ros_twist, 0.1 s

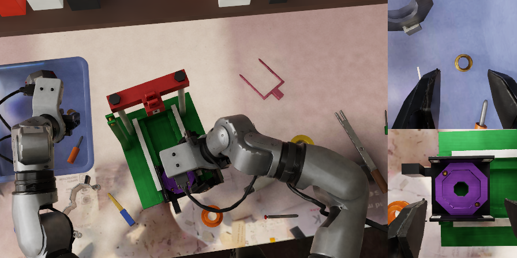R 260 22 74, -13 46 -88, 97 26 -1, 74. L 402 262 39, 49 -10 -87, -16 -99 2, 45. Camera 107 22 899, 27 -3 -96, -9 -100 0

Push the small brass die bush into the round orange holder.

right_twist: {linear: {x: 0.000, y: 0.000, z: 0.000}, angular: {x: 0.00, y: 0.00, z: 0.00}}
right_gripper: {position: 0.076}
left_twist: {linear: {x: 0.005, y: -0.004, z: -0.017}, angular: {x: 0.00, y: 0.00, z: 0.00}}
left_gripper: {position: 0.043}
